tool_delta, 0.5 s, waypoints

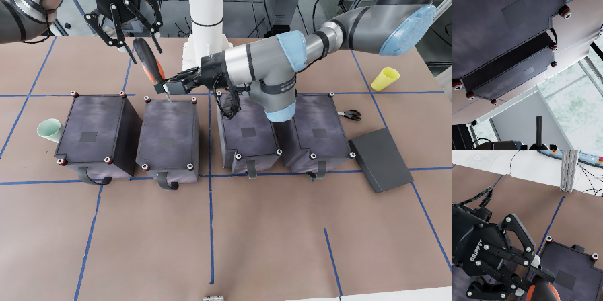R -161 301 364, 34 83 -43, -88 11 -47, 56. L -138 363 330, -94 33 -3, -14 -48 -87, 25. Camera 705, 4 91 41, 100 -5 0

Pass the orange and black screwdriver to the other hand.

R499502503500500500501 L501502500500500500485
